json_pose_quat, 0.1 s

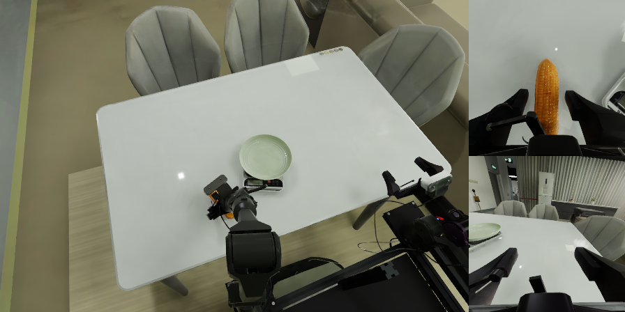R 178 -287 162, 99 3 -16, 5 -99 10, 98. L 299 276 23, 41 19 -89, 35 -94 -4, 63. Camera -43 339 925, 48 -16 -86, -31 -95 0
{"right": {"position": [0.178, -0.287, 0.162], "rotation": [0.021, 0.760, 0.051, 0.648], "gripper": 0.098}, "left": {"position": [0.299, 0.276, 0.023], "rotation": [0.061, -0.957, -0.169, -0.226], "gripper": 0.063}}

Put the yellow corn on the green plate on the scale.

{"left": {"position": [0.301, 0.275, 0.021], "rotation": [0.051, -0.956, -0.177, -0.229], "gripper": 0.055}}
